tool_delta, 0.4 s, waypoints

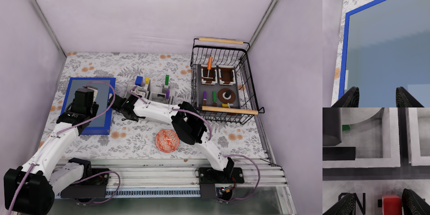R -77 866 483, 13 83 55, 98 -2 -20, 43. L -318 766 453, -32 64 70, 89 46 -1, 35. Camera 937, 3 87 50, 100 -4 0

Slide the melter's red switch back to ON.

R493492500502501500501 L500500500500500500499
